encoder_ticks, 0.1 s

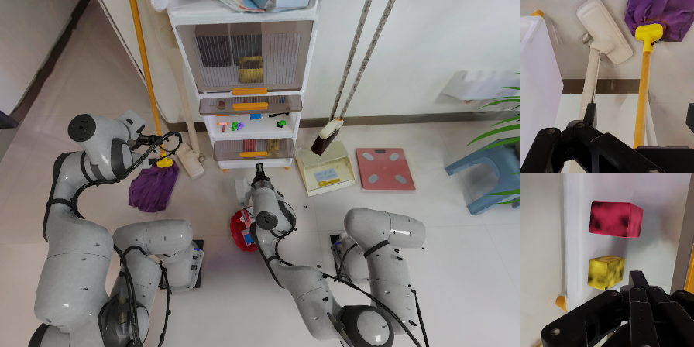R joints -14 -79 97 -151 59 159 126, 315 22 230, 86 5 -50, 50 4 86, 0. L joints 4 -64 7 -161 3 127 7, 349 443 399, 50 0 -87, 0 100 0, 89. Camera -198 22 1136, 47 0 -88, -4 -100 -2
1891,1147,3156,335,2715,3858,3476,0,2096,1323,2131,215,2080,3494,2125,89

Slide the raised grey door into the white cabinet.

1815,1143,3129,359,2706,3865,3455,0,2096,1323,2131,215,2080,3494,2125,89
